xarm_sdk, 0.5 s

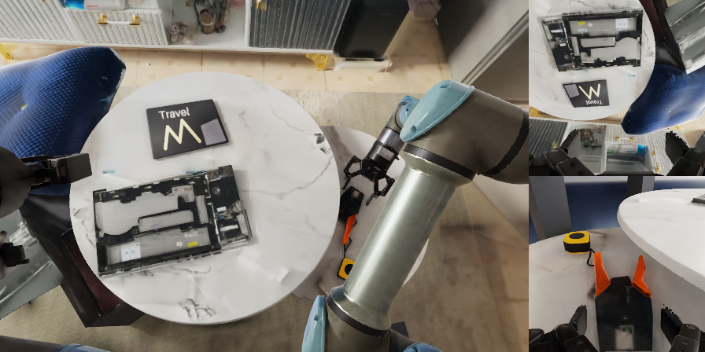R 432 -333 30, -63 59 -50, 68 73 0, 77. L 373 288 610, 50 0 -87, 1 100 1, 88. Camera 146 67 1070, 35 -13 -93, -17 -98 7
right.set_servo_cartesian([432.3, -333.3, 29.6, 180.0, -60.1, 136.8])
right.set_gripper_position(748)
left.set_servo_cartesian([372.6, 287.5, 610.1, 179.2, 29.8, 178.8])
left.set_gripper_position(850)

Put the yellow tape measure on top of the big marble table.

right.set_servo_cartesian([326.0, -319.1, 60.1, 179.9, -45.8, 141.7])
right.set_gripper_position(790)
